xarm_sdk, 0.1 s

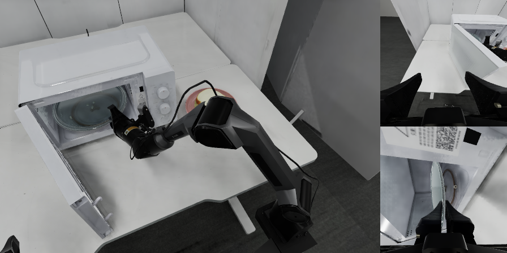R 484 38 108, 91 29 -30, -27 -15 -95, 5. L 109 312 266, 86 5 -51, 7 -100 2, 100. Camera -112 21 727, 58 -26 -77, -40 -92 0
right.set_servo_cartesian([483.9, 37.9, 108.1, -107.6, -3.5, -71.1])
right.set_gripper_position(46)
left.set_servo_cartesian([108.5, 311.8, 265.8, 177.8, -59.6, 6.0])
left.set_gripper_position(850)

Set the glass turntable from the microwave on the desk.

right.set_servo_cartesian([442.6, 36.6, 111.6, -108.0, -3.4, -71.1])
right.set_gripper_position(0)
left.set_servo_cartesian([108.5, 311.8, 265.9, 177.8, -59.6, 6.0])
